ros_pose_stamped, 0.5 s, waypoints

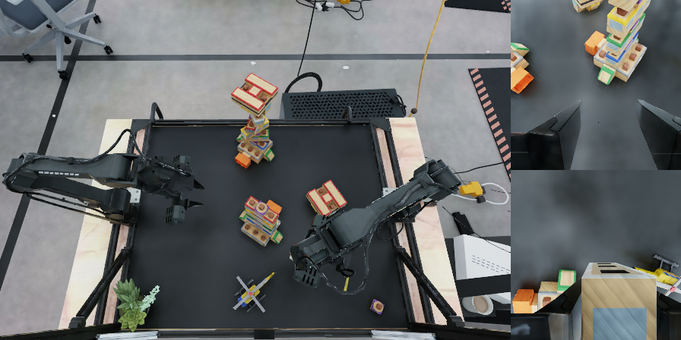R -163 -120 139, -6 23 -97, -91 39 15, 31. L -4 180 190, -1 -70 -72, -100 1 0, 45. Camera -295 17 1010, 41 0 -91, 0 -100 0
right_pose: {position: {x: -0.1632, y: -0.1198, z: 0.1390}, orientation: {x: -0.539, y: 0.834, z: 0.114, w: 0.040}}
right_gripper: {position: 0.0313}
left_pose: {position: {x: -0.0039, y: 0.1802, z: 0.1898}, orientation: {x: 0.652, y: -0.657, z: 0.265, w: 0.269}}
left_gripper: {position: 0.0454}

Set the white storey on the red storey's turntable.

right_pose: {position: {x: -0.1474, y: -0.0584, z: 0.2772}, orientation: {x: -0.454, y: 0.776, z: 0.356, w: 0.256}}
right_gripper: {position: 0.0003}
left_pose: {position: {x: -0.0039, y: 0.1803, z: 0.1899}, orientation: {x: 0.652, y: -0.657, z: 0.265, w: 0.269}}
left_gripper: {position: 0.0459}
